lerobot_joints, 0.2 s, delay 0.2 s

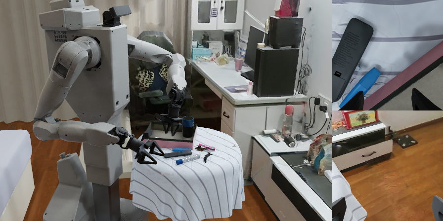R joints 32 -3 -3 126 -5 -25 0, 439 -254 118, 93 -2 -36, -2 -100 0, 89. L joints 60 49 -90 -117 -4 37 66, 385 59 107, -11 -20 -97, -87 49 -1, 48. Camera 964 -1594 876, -32 88 -34, 94 34 0
{"right_j1.pos": 31.7, "right_j2.pos": -3.1, "right_j3.pos": -3.3, "right_j4.pos": 125.6, "right_j5.pos": -4.6, "right_j6.pos": -25.3, "right_j7.pos": -0.4, "right_grip.pos": 99, "left_j1.pos": 59.6, "left_j2.pos": 48.8, "left_j3.pos": -89.6, "left_j4.pos": -117.4, "left_j5.pos": -4.3, "left_j6.pos": 36.7, "left_j7.pos": 66.1, "left_grip.pos": 54}

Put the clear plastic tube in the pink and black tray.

{"right_j1.pos": 31.7, "right_j2.pos": -3.1, "right_j3.pos": -3.3, "right_j4.pos": 125.6, "right_j5.pos": -4.6, "right_j6.pos": -25.3, "right_j7.pos": -0.4, "right_grip.pos": 99, "left_j1.pos": 62.8, "left_j2.pos": 33.1, "left_j3.pos": -89.2, "left_j4.pos": -96.7, "left_j5.pos": -6.9, "left_j6.pos": 24.6, "left_j7.pos": 72.2, "left_grip.pos": 50}
